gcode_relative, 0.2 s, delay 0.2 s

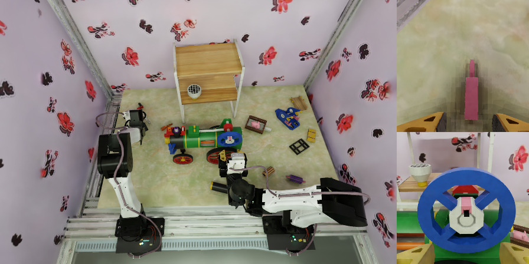R 227 -70 229, 100 1 -1, 1 -100 3, 46. L 486 395 27, 59 39 -71, 54 -84 -2, 35. Camera -129 44 961, 53 1 -85, -1 -100 -2

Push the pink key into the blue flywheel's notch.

T1 G91 G1 X0.0 Y0.0 Z0.0 A0.0 B0.0 C0.0 S46.8
T2 G91 G1 X2.2 Y1.6 Z-3.1 A0.0 B0.0 C0.0 S33.9
